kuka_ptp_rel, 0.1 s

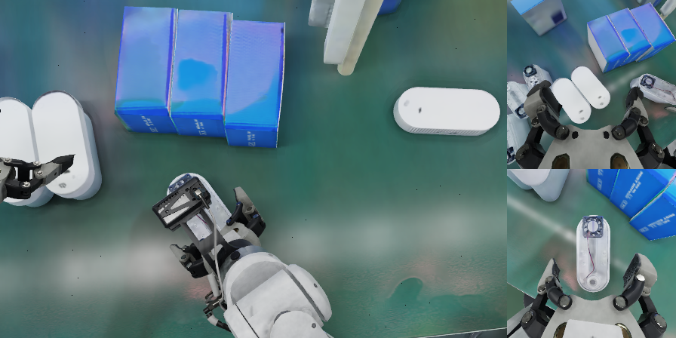R joints -87 -90 43 -111 -94 -2 68, 299 114 87, 43 49 -76, 75 -66 0, 120. L joints 110 -80 -123 -133 52 -29 -61, 352 357 197, 78 -19 -60, -24 -97 0, 120. Camera 220 30 913, 20 4 -98, 20 -98 0

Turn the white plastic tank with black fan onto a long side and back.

R: PTP_REL {A1 0.05, A2 0.03, A3 0.07, A4 0.49, A5 0.08, A6 -0.09, A7 -0.17}
